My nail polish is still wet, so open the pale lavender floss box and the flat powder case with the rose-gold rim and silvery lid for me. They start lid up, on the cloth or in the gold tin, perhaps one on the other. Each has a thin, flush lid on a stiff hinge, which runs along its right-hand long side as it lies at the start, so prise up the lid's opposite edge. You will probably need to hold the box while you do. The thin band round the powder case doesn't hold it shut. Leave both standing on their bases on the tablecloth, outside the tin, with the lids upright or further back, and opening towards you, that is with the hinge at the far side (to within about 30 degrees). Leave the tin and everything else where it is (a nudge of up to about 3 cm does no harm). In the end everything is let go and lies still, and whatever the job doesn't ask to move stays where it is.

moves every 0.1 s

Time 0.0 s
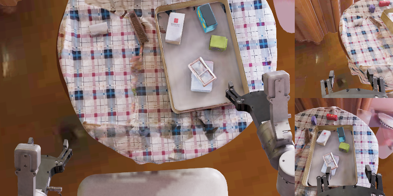C579 R557743309484557581598498521071e575695176 L446747275504558581600501495071e434675149

R492512503499494500500
R483525507498489500495
R481529509498488500495
R481528509499487500492
R482529509498487499495
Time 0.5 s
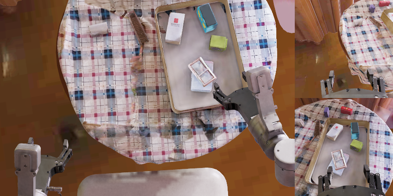C579 R548755312469559574592499539064e582698184 L446747275504558581600501495071e434675149

R485527509498488499500
R490515507500492499500
R494514505499494499500
R492515504499494500500
R494514506499494500500
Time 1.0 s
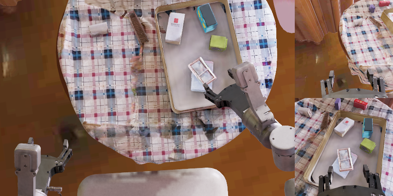C579 R543764315459561568586500551063e585700193 L446747275504558581600501495071e434675149

R495511504499495500500
R497509504500496499500
R497508503500497500500
R497507503500497500500
R497506502500497500500
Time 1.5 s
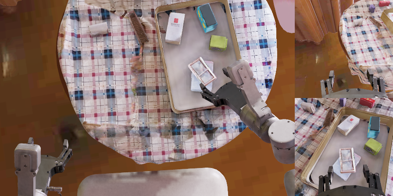C579 R542768316455561565583500556063e586701198 L446747275504558581600501495071e434675149

R497506502499497500500
R498506502499497499500
R499503502
hold
hold
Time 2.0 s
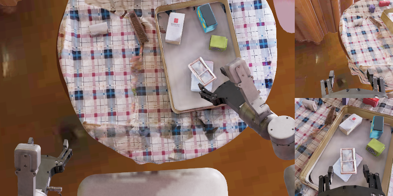C579 R541770317454562563581500559063e587702201 L446747275504558581600501495071e434675149

hold
R497508503
R496514506
R495514507
R497511506
R497509505
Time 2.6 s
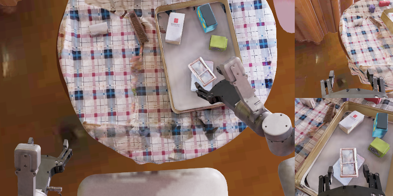C579 R539776319453562563580500560063e585703204 L446747275504558581600501495071e434675149

R498508504500501500500
R498506504
R499504502
R499504502
R499506502
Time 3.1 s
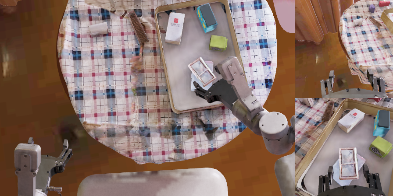C579 R539779320454562563581500559063e584704206 L446747275504558581600501495071e434675149

R498506503
R499504502500501500466
R499501501501501500466
R500500501501500500477
R500501499500500500486
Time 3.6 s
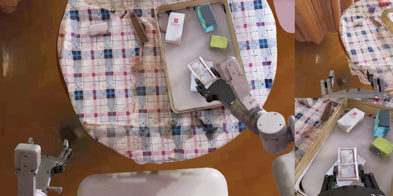C579 R538780321454562564581500559043e583704207 L446747275504558581600501495071e434675149

R500500500500500500486
R500500500500500500486
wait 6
R497487498500492500490
R494474497500484500490
R487474497501481500490
R479481494501481500490
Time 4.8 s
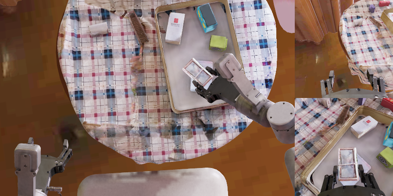C579 R534773318441562552566500575043e589702211 L446747275504558581600501495071e434675150

R471490490500481500490 L509506509499508501500
R468495490501482500490 L518513518498515502500
R479499494501489500490 L513509515499511502500
R479499493500489500490 L513508515499511501500
R471499488500484500490 L519513518498516501500
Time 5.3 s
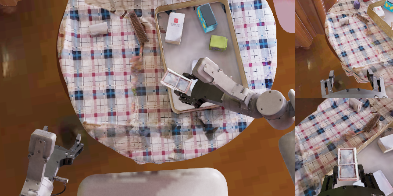C579 R520772313429562533543500590043e591702219 L454752281519561577597502474071e427681158

R478498493501489500490 L512509516499512502500
R478498493501489500490 L512509516499512502494
R471500488500484500490 L519513518498516502494
R477498493500489501490 L512509515499511502500
R478498494501489501490 L512509516499511501500
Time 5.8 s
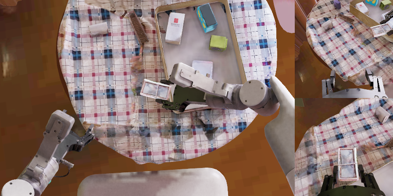C579 R509772308423562517522500598043e588702227 L461757288535564569588503453065e418689171

R471499488500484500490 L519514518498516502500
R477498493500489500490 L511508516500511502500
R478498495501488501490 L512508517499511501495
R472501488500483500490 L519514519498517502495
R472503492500486500490 L519515522499519503495
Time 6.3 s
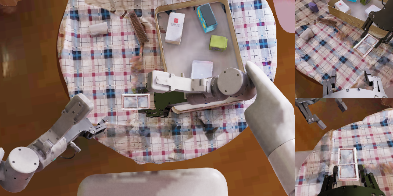C579 R496772302421562496496500600043e581702237 L471764296550567555572504431061e414694188

R479506495501490501490 L518516519498519503500
R489514497500495500490 L515517514498519502500
R495518499 L512517510499518502500
R498520501 L510518505498518503500
R499521501 L512518503498519502500
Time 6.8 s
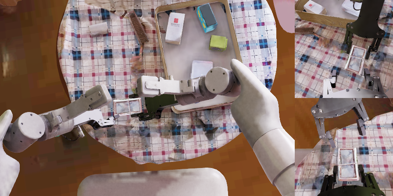C579 R492781301422562491489500599043e574701243 L478773300563571533544503410059e413697208

R499519502 L510516504498517502500
R499515501 L508514504498514502500
R498511501 L507511503499511502500
R498506501 L504507502500506501500
R499502502 L503505501499505500500
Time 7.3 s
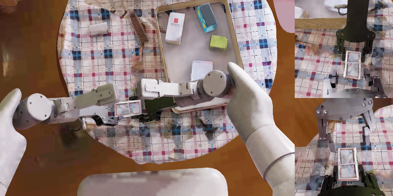C579 R492787301422562491489501599043e570701246 L482778301566573519526502403059e415698220

L503506500499506501500
L504506502500506501500
L504505501499506500500
L504505501499506500500
L504505501500506501500
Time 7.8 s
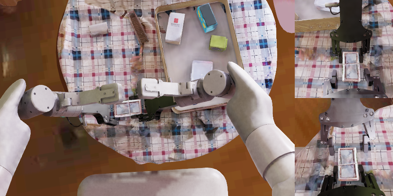C579 R491787301422562491489500599043e570700247 L483782300567574510514501401059e418698226

L503505500499504501500
L501502500
Re504498502
Re504498502
hold
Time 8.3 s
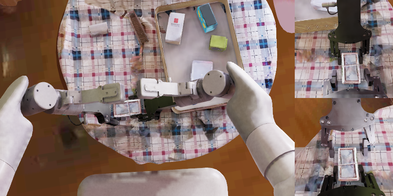C579 R491787301422561491489500599043e570700247 L484782301567574508512500401059e419698228

hold
hold
L501503500
L501506500
L501506499
L501505500
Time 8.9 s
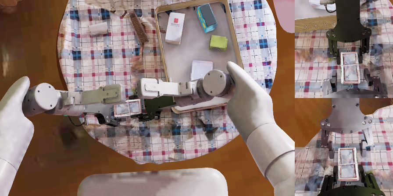C579 R491787301422562491489500599043e570700247 L484784300566574507511500401059e420699229

L501506500501501500500
L501506500
L501503500500500500479
L501501500500500500479
L500500501500500500486
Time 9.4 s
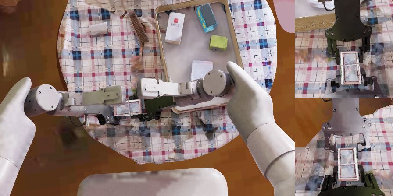C579 R491787301422562491489500599043e571700247 L484786300567574507510500401043e421699230

L500500500500500500495
L500500500500500500495
L500500500500500500495
L500500500500500500505
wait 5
L500500500497500499500
L500499500494500499500
L500498501489499499500
L500498501486499498500
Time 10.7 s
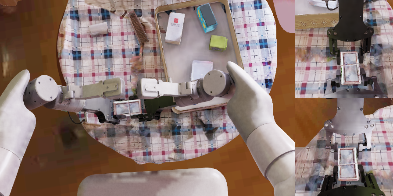C579 R491787301422562491489500599043e571700247 L484785300567574501511492401043e423698233

R500498500504500501490 L500495501485500498500
R500496500508500501490 L500493502484500498500
R500495500513500502490 L501491502486500498490
R500494500515500502490 L501490502487500499490
R500495498515500502505 L500491500489500499490e507487523
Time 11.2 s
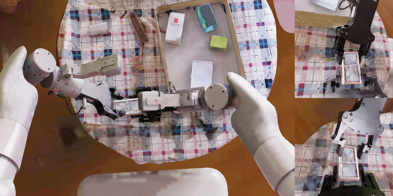C579 R491785301421561502489483598044e576702241 L484782301569570482510466406044e430695246

R500496499514500502500 L500493500491500499490e506487522
R499497498509500502500 L499496499494501500490
R499497498510500502506 L500497499495501500490
R499497499513499502500 L500496499495500499490
R499498498508499502500 L499497499497500500490
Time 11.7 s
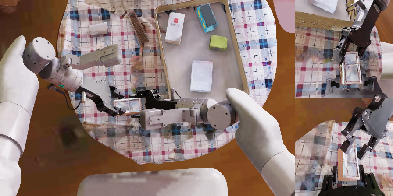C579 R492784302419557516490460591045e581703234 L485778301570566474509456411044e433690254

R499499498
R498499499
R499499498
R499499498
R499499499
R498499499
R498499499
R498499499
R498499499
R498499499
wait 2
L500501500500500500518
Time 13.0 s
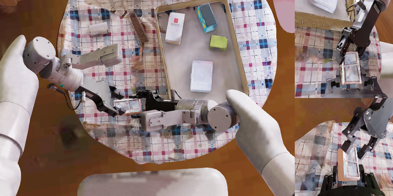C579 R492784302419556517490459591045e581703234 L484778301570566474509455411045e433690254

L500501500500500500518
L501500500500500499513
L503498501
L504497502
L505496502
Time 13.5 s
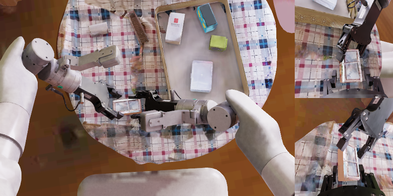C579 R491784301419556516490459591045e581703234 L483779300570567474510455411060e432691253

L505496502
R500501500492500499500 L504497502508500500500
R500502499485501498500 L504498500516500501500
R500502504484501497500 L503499495519501502500
R500503503484501498500 L504498495519501501500
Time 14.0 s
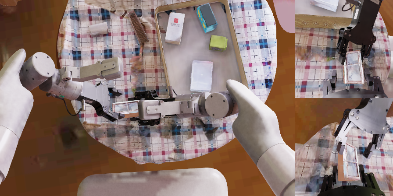C579 R491785300420560504489479597045e578702239 L484780301568573489511476404060e422694241

R500502505484501498500 L504498497519501501500e474501470
R501503503483501497500 L503500498520501501500e478499472
R500503504488501498500 L503501496519501501500
R500505504494501499500 L504501495518501501500
R501505502497501500516 L505500497519501501500
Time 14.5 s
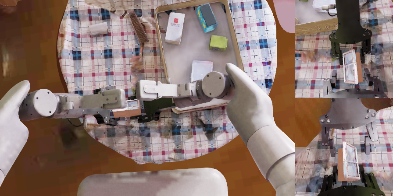C579 R491787301422562492489499599047e571700246 L483781301565574516511512401060e412694228

R501502501499501500516 L505499498519501501500
R501499501500501500512 L504499496510501500500
R501498501 L504498497
R501495501498501499500 L504497502
R501491502 L504496502
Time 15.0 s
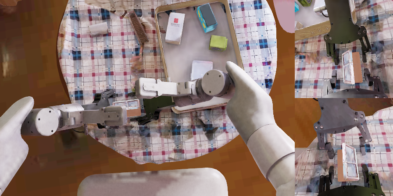C579 R491785301422562491489501599060e571700247 L483782300564573525510524403060e410694223

R499493507498500500500 L504496502
R499498510497500500500 L504497502
R498501512 L504497502
R498504510 L504497502
R500507504 L504497502
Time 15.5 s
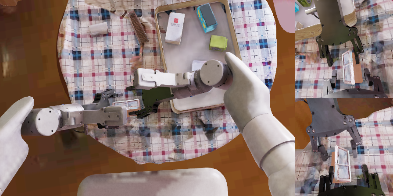C579 R490784305422561489489503599060e567698251 L484782300564573525510524403060e410694223

R501508502 L504497502
R501508500 L502497509
R502508500 L500498516
R503507499 L499496516499499500500
R504507498 L500493512
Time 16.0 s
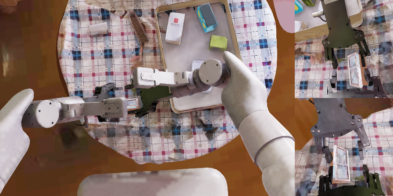C579 R489785306421560489488503599061e565697253 L484781304564573524510523403060e412695226

R505507498 L500492511497500499500
R505507498 L500493511495500499500
R505507498 L499494514495500499500
R505507498 L499495514494500499500
R505507497 L498495516494499499500
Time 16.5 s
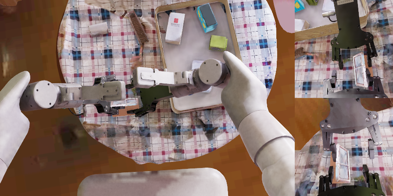C579 R489785306421560490489502599061e565697254 L484779309565574516510513401060e415694232

R505507497 L498496516495499499500
R505507497e505499502 L499498511497499499500
R505507497e505498502 L499499509497500499500
R507508497 L500499508496500499500
R507507497 L500499509496500499500
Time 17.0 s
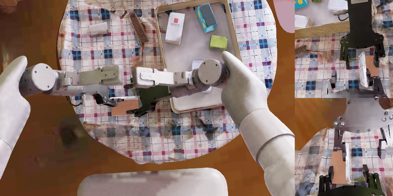C579 R488785306421560490489502599061e565696254 L483779313566574511510505401060e419694239

R507507497 L500499507
R507507497 L500500507498500499500
R506507497 L500501507496500499500
R506507497 L500500506
R506507497 L500498504
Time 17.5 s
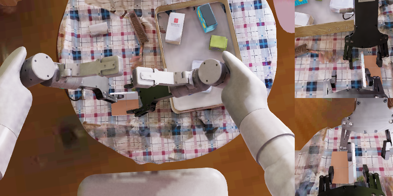C579 R488785306421560490489502599061e566696254 L483780315567574507510500401060e422693244

R506507497 L500498502
R506507497 L500498502
R506507497 L500498502
R506507497 L500498502
R506507497 L500498502
R506507497 L500498502
R506507497 L500498502
R506507497
R506507497
R506507497
R506507497
R506507497
R506507497 L494491495
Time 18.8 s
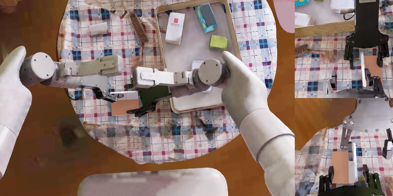C579 R488785306421560490489502599061e566697254 L483778315567574507510500401060e421692243

R506507497 L488483491
R508500496 L482480487
R511493496 L482477486
R519484496 L482471489499500501510
R522476500 L483468490499500501510
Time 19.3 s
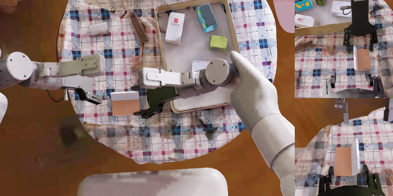C579 R493783305422562489489504599061e573698251 L475766312567574507511500401063e410689237

R528478502499507500494 L490481494500500500507
R530480502498514500494 L497497496
R529485500498518500489 L502503495
R526488500498519500492 L502503497
R525489499497519500489 L501503497
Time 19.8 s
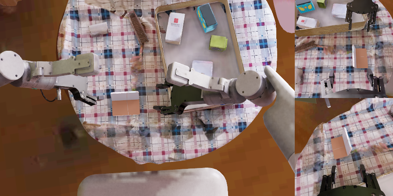C579 R509773305423563508517508598049e592698234 L472761311567574508511501401070e407687235

R526489499497519499492 L501503497e497495503
R526489499497518499488 L501503497e496495503
R525488499497518500492 L499503497
R525489500497519500489 L500502497
R525490500497519499492 L500503497
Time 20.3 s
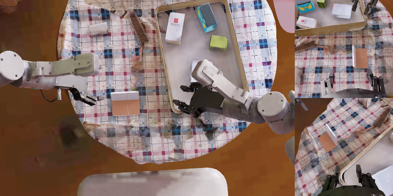C579 R522768305431566530549513586033e600697218 L472761311567574508511501401070e406686235

R521493500496518497492 L501503497
R517496501496518496500 L501503497
R511499501495517494500 L501503497
R508503501493516492500 L501503497
R506503503494515492500 L501503497
